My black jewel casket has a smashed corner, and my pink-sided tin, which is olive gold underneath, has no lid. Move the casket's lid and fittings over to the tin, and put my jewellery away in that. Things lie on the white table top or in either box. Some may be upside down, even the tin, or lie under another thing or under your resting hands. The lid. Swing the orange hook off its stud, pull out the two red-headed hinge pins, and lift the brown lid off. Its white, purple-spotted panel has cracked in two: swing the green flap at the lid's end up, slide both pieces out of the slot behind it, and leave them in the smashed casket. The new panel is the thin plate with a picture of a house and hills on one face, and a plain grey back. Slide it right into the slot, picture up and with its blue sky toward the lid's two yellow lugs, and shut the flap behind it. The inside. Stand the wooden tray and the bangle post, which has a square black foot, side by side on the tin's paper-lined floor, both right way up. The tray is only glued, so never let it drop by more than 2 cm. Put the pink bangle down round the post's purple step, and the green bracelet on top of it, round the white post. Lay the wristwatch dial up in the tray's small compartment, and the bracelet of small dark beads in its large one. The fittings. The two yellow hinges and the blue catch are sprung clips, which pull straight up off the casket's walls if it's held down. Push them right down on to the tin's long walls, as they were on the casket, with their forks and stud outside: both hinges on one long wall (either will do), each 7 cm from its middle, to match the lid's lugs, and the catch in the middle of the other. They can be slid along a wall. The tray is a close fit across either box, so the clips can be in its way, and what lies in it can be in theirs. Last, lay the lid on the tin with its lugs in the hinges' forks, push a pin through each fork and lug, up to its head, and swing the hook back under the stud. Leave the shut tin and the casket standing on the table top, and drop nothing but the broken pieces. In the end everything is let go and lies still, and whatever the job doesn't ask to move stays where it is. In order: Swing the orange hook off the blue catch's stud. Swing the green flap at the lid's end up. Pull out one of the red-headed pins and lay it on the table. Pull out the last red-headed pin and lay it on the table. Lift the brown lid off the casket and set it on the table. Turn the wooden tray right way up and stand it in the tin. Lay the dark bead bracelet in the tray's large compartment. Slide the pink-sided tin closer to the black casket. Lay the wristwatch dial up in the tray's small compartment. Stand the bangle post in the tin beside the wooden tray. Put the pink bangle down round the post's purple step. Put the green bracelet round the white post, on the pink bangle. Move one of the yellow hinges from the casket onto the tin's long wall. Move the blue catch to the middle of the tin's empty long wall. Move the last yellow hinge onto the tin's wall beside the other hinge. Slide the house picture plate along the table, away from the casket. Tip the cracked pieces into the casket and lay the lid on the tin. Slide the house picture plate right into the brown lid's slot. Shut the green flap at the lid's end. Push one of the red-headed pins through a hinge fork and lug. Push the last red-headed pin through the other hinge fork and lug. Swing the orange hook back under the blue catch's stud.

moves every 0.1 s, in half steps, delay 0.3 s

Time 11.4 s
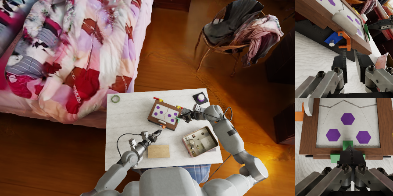C564 R553823367448582523540499592000e634762270 L526826346567536565563426475013e417785226

R499470496
R498450498
R498440502
R498440502e529448512
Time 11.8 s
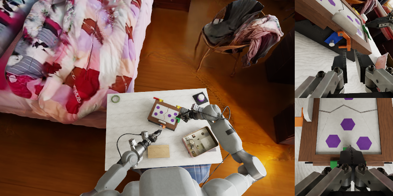C564 R551822368448582523540500592000e633762272 L526826346567536565563426475013e417785226

R498464502e525456509
R504490501
R497504496
hold
